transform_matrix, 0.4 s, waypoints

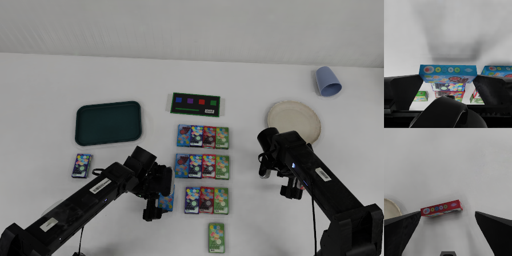R 306 -327 76, 3 -64 -77, -93 26 -25, 87. L 230 96 40, 0 -50 -87, 100 -1 0, 81. Camera 18 18 883, 48 1 -88, 4 -100 1
right matrix: -0.358 -0.933 0.033 0.306 -0.728 0.257 -0.636 -0.327 0.585 -0.252 -0.771 0.076; gripper: 0.087
left matrix: 0.005 1.000 -0.003 0.230 0.868 -0.006 -0.496 0.096 -0.496 0.000 -0.868 0.040; gripper: 0.081

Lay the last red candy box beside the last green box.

right matrix: -0.235 -0.971 0.039 0.314 -0.717 0.146 -0.681 -0.338 0.656 -0.188 -0.731 0.073; gripper: 0.088
left matrix: 0.007 1.000 0.002 0.233 0.762 -0.004 -0.647 0.082 -0.647 0.005 -0.762 0.042; gripper: 0.076
